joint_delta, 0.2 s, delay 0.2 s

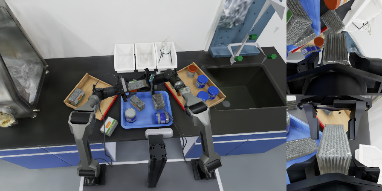R joints 20 131 -115 51 54 60, 487 25 164, 24 75 -62, 80 21 56, 46. L joints -5 117 -75 86 -55 -23, 468 79 169, 43 -85 -31, 81 21 55, 69. Camera -174 33 1032, 55 -2 -83, -5 -100 -1

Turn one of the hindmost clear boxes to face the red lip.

R500500500500500500483 L491501486500500503501
